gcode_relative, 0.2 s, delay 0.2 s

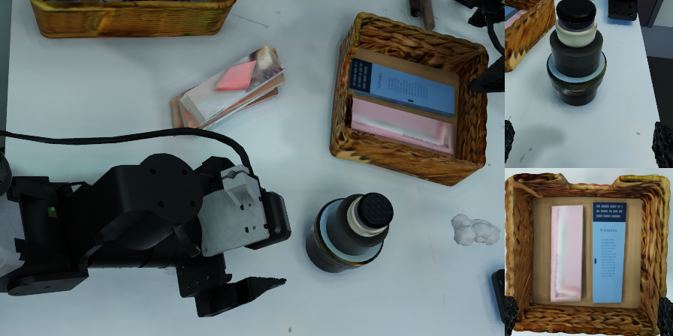R 262 -253 166, 10 35 -93, 97 -25 0, 93. L 57 23 123, 9 -90 -43, -100 -10 0, 93. Camera -123 198 733, 37 -25 -89, -10 -97 23

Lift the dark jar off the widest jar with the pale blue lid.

T1 G91 G1 X-1.0 Y-0.2 Z0.7 A0.0 B0.0 C0.0 S93.6
T2 G91 G1 X0.3 Y0.2 Z-0.5 A0.5 B0.0 C-0.1 S93.5
